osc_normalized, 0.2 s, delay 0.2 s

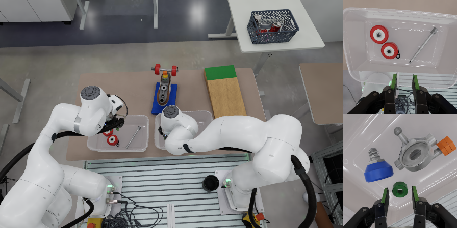R 234 -8 30, -5 3 -100, -60 -80 1, 43. L 254 269 199, 0 0 -100, 0 -100 0, 30. Camera -146 5 1179, 43 -3 -90, -5 -100 1

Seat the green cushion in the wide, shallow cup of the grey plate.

[-0.001, 0.002, -0.003, 0.000, 0.000, 0.000, 0.03, 0.000, 0.000, 0.000, 0.000, 0.000, 0.000, 0.32]
